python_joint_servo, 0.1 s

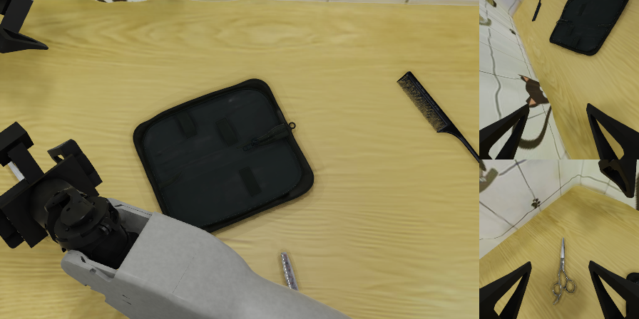R joints -20 -5 64 95 -44 -43 -29, 445 298 105, 50 59 -64, 70 -71 -11, 89. L joints 32 33 -19 -66 -11 -39 87, 668 280 138, 4 -69 -73, -75 46 -47, 89. Camera 161 18 1003, 33 1 -94, 3 -100 0
right.servo_j([-0.348, -0.086, 1.115, 1.650, -0.765, -0.755, -0.506])
right.gripper.move(0.089)
left.servo_j([0.553, 0.575, -0.324, -1.145, -0.196, -0.686, 1.518])
left.gripper.move(0.089)

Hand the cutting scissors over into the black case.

right.servo_j([-0.394, -0.089, 1.169, 1.619, -0.789, -0.772, -0.523])
left.gripper.move(0.090)
